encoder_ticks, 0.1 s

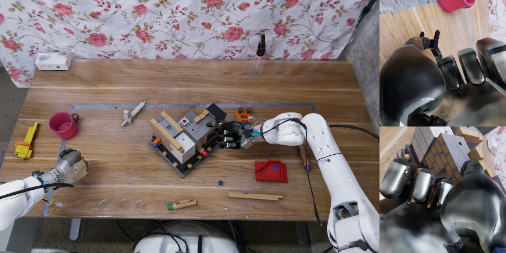R joints -12 -41 -38 -75 110 -68 -25, 602 -67 164, 28 96 -2, 1 2 100, 22, tips 3 -156 237, 3 -188 239, 9 -150 145, 31 -152 139, 49 -153 126. L joints 84 69 -12 -108 100 -29 10, 489 421 66, 50 46 -73, 67 -74 0, 5, tips -28 164 220, -29 180 219, -17 159 128, 3 163 122, 21 171 111. Camera 109 -12 1041, 49 1 -87, 2 -100 0
1911,1581,1617,1195,3297,1270,1759,22,3,-156,237,3,-188,239,9,-150,145,31,-152,139,49,-153,126,3005,2830,1909,824,3189,1717,2166,5,-28,164,220,-29,180,219,-17,159,128,3,163,122,21,171,111

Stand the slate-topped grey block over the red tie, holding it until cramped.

1910,1581,1617,1194,3297,1272,1762,0,3,-156,237,3,-187,239,9,-150,145,31,-152,139,49,-153,126,3005,2830,1909,824,3189,1717,2166,0,-28,164,220,-28,180,219,-17,159,128,3,163,122,21,171,111
